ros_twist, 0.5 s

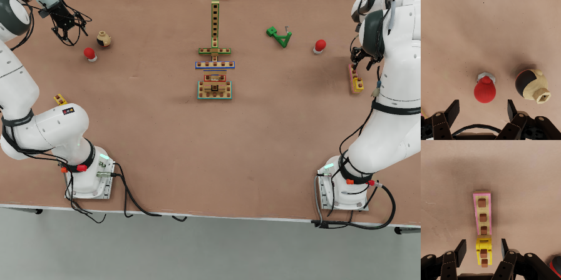R 479 -650 76, -36 0 -93, -1 -100 0, 59. L 564 657 100, -33 -36 -87, 76 -65 -2, 78. Camera -307 -3 1138, 36 2 -93, 5 -100 -1

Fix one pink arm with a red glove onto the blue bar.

right_twist: {linear: {x: 0.000, y: -0.001, z: 0.000}, angular: {x: 0.00, y: 0.00, z: 0.00}}
right_gripper: {position: 0.060}
left_twist: {linear: {x: -0.002, y: 0.000, z: -0.003}, angular: {x: 0.00, y: 0.01, z: -0.01}}
left_gripper: {position: 0.077}
